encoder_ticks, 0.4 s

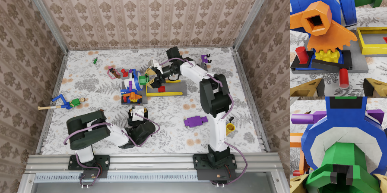R joints 22 124 96 -32 -63 -54, 400 11 141, -12 91 -40, 99 10 -6, 63. L joints -69 101 29 36 -67 -34, 254 63 72, 97 3 -25, 3 -100 -1, 42. Camera -158 1 948, 49 3 -87, 0 -100 -3
2294,3458,3143,1680,1331,1438,63,1268,3200,2380,2456,1284,1666,42

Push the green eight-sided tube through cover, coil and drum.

2297,3471,3181,1627,1351,1388,22,1268,3200,2380,2456,1284,1666,42
